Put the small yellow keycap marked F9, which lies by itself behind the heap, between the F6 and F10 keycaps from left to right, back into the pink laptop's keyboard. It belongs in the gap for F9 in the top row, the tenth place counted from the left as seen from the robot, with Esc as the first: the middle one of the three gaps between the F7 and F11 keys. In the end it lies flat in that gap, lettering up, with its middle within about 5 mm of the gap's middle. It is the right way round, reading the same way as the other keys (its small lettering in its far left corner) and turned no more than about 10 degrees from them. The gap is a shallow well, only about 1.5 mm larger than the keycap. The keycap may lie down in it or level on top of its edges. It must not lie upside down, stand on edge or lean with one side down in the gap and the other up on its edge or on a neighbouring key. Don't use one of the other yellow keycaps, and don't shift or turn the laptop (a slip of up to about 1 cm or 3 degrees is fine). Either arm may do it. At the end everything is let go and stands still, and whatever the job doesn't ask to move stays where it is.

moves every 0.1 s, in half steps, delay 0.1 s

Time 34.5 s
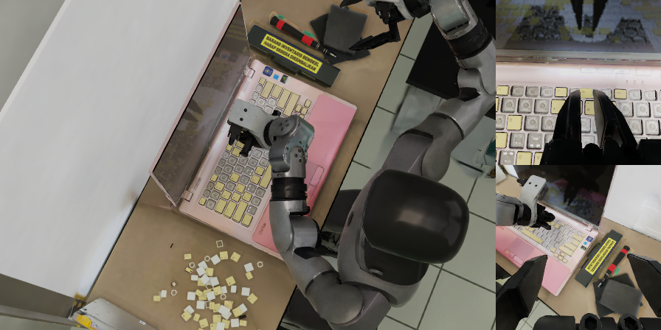C575 R541792391422561485485505599081e598783364 L492839356441577526542502591012e518806300

L500510508
L499510504
L499508501
hold
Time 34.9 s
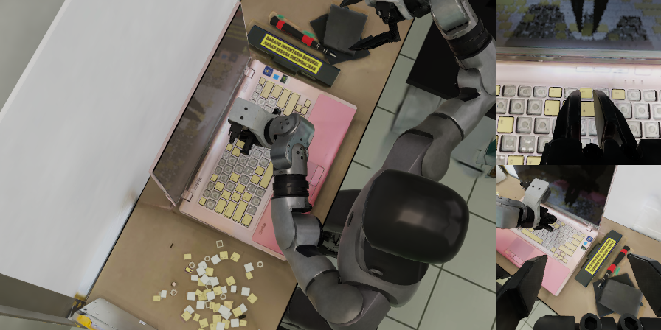C575 R541792391422561485485505599081e598783364 L492841358441577526542502591012e519805301

hold
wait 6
L501500501
L503502503
hold
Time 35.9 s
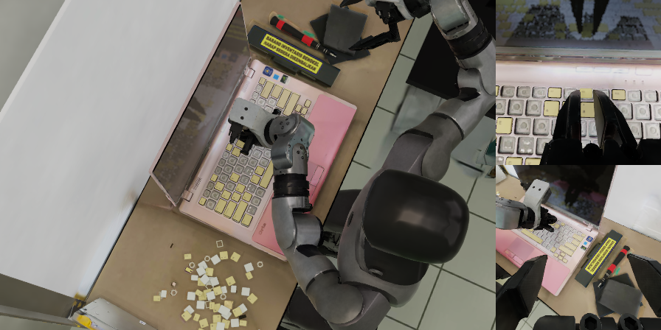C575 R541792391422561485485505599081e598783364 L492841358441576526542502591012e519805301

hold
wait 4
L499498499
L497498500
hold
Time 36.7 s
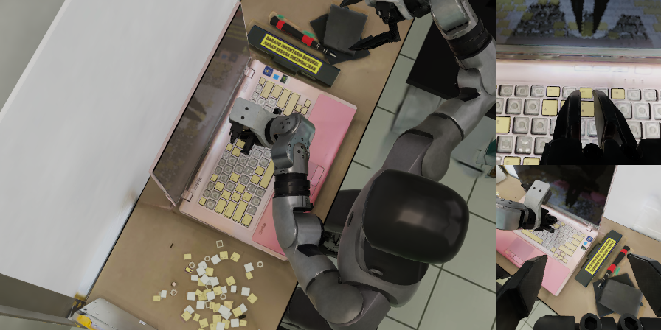C575 R541792391422561485485505599081e598783364 L492841358441576526542502591012e520805302

hold
hold
hold
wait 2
L500500500500498500514
